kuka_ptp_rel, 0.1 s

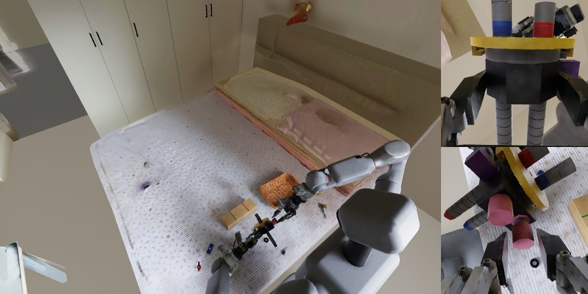R joints 68 28 -103 133 86 -34 -14, 319 -29 375, 12 59 -80, 98 -21 -1, 32. L joints 18 -38 61 -84 -108 9 81, 323 46 354, -3 -89 46, -41 43 81, 64. Camera 41 520 1495, 56 -40 -73, -58 -81 0

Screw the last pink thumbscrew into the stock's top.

R: PTP_REL {A1 -0.69, A2 -2.82, A3 -1.28, A4 0.25, A5 -3.43, A6 3.13, A7 -1.58}
R: GRIP(32.9)
L: GRIP(44.5)
